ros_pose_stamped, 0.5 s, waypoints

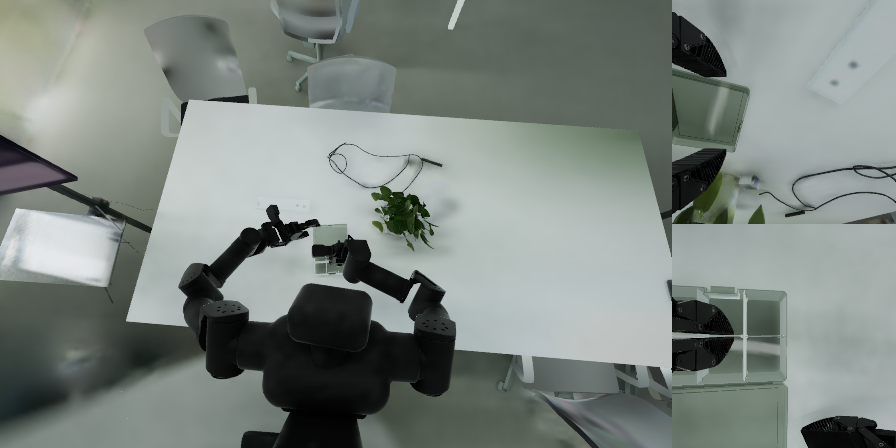R 315 23 55, -3 26 -96, 99 12 1, 2. L 449 119 76, 37 -61 -71, 36 -61 71, 80. Camera 67 -8 1360, 31 2 -95, 7 -100 0
right_pose: {position: {x: 0.3149, y: 0.0228, z: 0.0546}, orientation: {x: -0.657, y: -0.742, z: -0.091, w: 0.098}}
right_gripper: {position: 0.0018}
left_pose: {position: {x: 0.4493, y: 0.1191, z: 0.0763}, orientation: {x: 0.890, y: 0.247, z: 0.104, w: 0.369}}
left_gripper: {position: 0.0797}

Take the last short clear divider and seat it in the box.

right_pose: {position: {x: 0.3150, y: 0.0234, z: 0.0504}, orientation: {x: -0.657, y: -0.742, z: -0.091, w: 0.099}}
right_gripper: {position: 0.0198}
left_pose: {position: {x: 0.4492, y: 0.1191, z: 0.0762}, orientation: {x: 0.890, y: 0.247, z: 0.103, w: 0.370}}
left_gripper: {position: 0.0803}
